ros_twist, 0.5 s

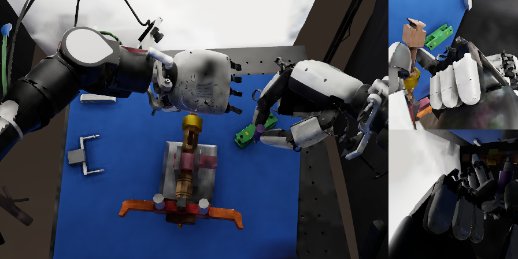R 449 -93 141, -32 94 -16, -95 -33 -3, 10, tips 47 91 64, 49 54 69, 27 75 4, 40 74 -11, 54 71 -26. L 526 10 92, -17 0 -98, -9 -100 2, 9, tips 32 -92 68, 27 -58 71, 13 -73 13, 26 -76 -3, 41 -77 -15. Camera 174 17 684, 46 -1 -89, -2 -100 0

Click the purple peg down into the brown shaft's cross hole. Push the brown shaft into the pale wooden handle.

right_twist: {linear: {x: 0.000, y: 0.000, z: 0.000}, angular: {x: 0.00, y: 0.00, z: 0.00}}
right_gripper: {position: 0.000}
right_thumb: {thumb_x: 0.000, thumb_y: 0.000, thumb_z: 0.000}
right_index: {index_x: 0.000, index_y: 0.000, index_z: 0.000}
right_middle: {middle_x: 0.000, middle_y: 0.000, middle_z: 0.000}
right_ring: {ring_x: 0.000, ring_y: 0.000, ring_z: 0.000}
right_little: {little_x: 0.000, little_y: 0.000, little_z: 0.000}
left_twist: {linear: {x: -0.011, y: 0.000, z: 0.001}, angular: {x: 0.00, y: 0.00, z: 0.01}}
left_gripper: {position: 0.001}
left_thumb: {thumb_x: 0.000, thumb_y: 0.000, thumb_z: 0.000}
left_index: {index_x: 0.000, index_y: 0.000, index_z: 0.000}
left_middle: {middle_x: 0.000, middle_y: 0.000, middle_z: 0.000}
left_ring: {ring_x: 0.000, ring_y: 0.000, ring_z: 0.000}
left_little: {little_x: 0.000, little_y: 0.000, little_z: 0.000}
